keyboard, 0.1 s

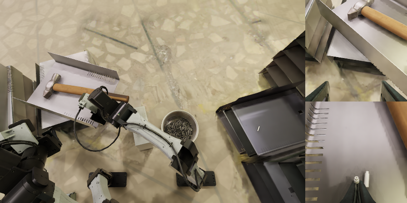R -273 631 226, -72 65 24, 32 1 95, 3. L -372 495 92, -40 61 69, 87 0 50, 55. Camera 881, -1 92 40, 100 1 0

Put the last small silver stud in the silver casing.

R> a5 f3 w1 x3
